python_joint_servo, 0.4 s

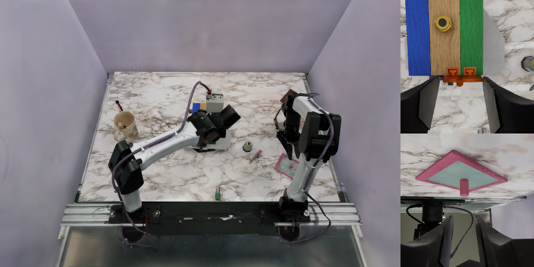R joints -7 117 84 -85 9 -16, 230 -367 69, -49 -10 -86, 20 -98 0, 31. L joints -57 102 94 -52 -36 -44, 295 -2 188, 72 -3 -70, -5 -100 -1, 59. Camera -162 46 951, 50 -1 -87, -1 -100 1
right.servo_j([-0.121, 2.050, 1.474, -1.492, 0.159, -0.282])
right.gripper.move(0.031)
left.servo_j([-1.000, 1.777, 1.638, -0.899, -0.624, -0.773])
left.gripper.move(0.059)

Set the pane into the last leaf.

right.gripper.move(0.030)
left.servo_j([-1.000, 1.777, 1.647, -0.897, -0.626, -0.771])
left.gripper.move(0.058)
